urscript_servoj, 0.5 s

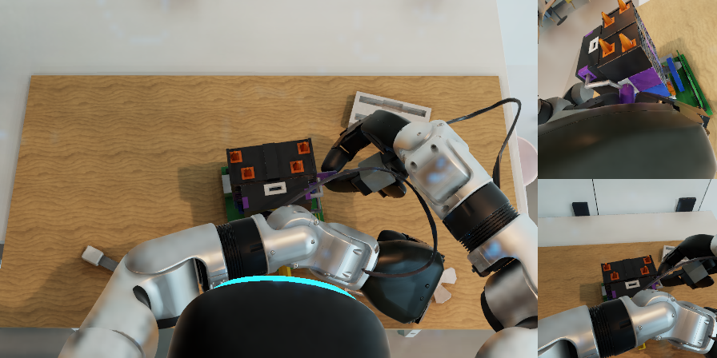R joints -54 -35 48 14 27 60 21, 315 -40 108, -37 81 -45, 86 12 -50, 13, tips -30 75 133, -27 95 125, -56 40 57. L joints -53 3 -68 23 78 -36 -5, 212 -114 45, 33 5 -94, -44 -88 -20, 13, tips 0 73 129, 3 93 132, 43 42 57. Camera 0 0 859, 38 4 -92, 9 -100 -1
servoj([-0.9415, -0.6172, 0.8341, 0.2379, 0.4765, 1.0554, 0.3749]) # right
rq_move(218) # right
set_thumb([-0.030, 0.075, 0.133]) # right
set_index([-0.027, 0.095, 0.125]) # right
set_middle([-0.056, 0.040, 0.057]) # right
servoj([-0.9186, 0.0594, -1.1923, 0.3936, 1.3597, -0.6221, -0.0940]) # left
rq_move(219) # left
set_thumb([0.000, 0.073, 0.129]) # left
set_index([0.003, 0.093, 0.132]) # left
set_middle([0.043, 0.042, 0.057]) # left

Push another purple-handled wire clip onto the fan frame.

rq_move(255) # right
set_index([-0.028, 0.095, 0.125]) # right
servoj([-0.9221, 0.1290, -1.1093, 0.2482, 1.2327, -0.6589, -0.2361]) # left
rq_move(255) # left
set_thumb([0.000, 0.072, 0.130]) # left
